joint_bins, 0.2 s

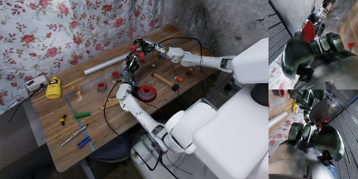R joints -33 -44 -44 -93 45 20 4, 591 -3 331, 3 93 36, -100 2 3, 16, tips 44 -144 240, 43 -169 240, 37 -138 147, 59 -137 142, 72 -143 123. L joints 53 -7 -5 -94 -24 27 -41, 573 4 306, -1 -77 64, 79 -40 -47, 33, tips -33 151 231, -33 198 230, -9 153 138, 12 156 132, 27 165 118. Camera -57 482 1002, 47 -35 -81, -59 -80 0

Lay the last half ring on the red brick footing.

128 128 128 127 128 128 129 0 128 128 128 128 128 128 128 128 128 128 128 128 128 128 128 129 127 128 127 128 127 130 151 125 121 130 126 133 129 128 128 128 128 128 128 128 128 128
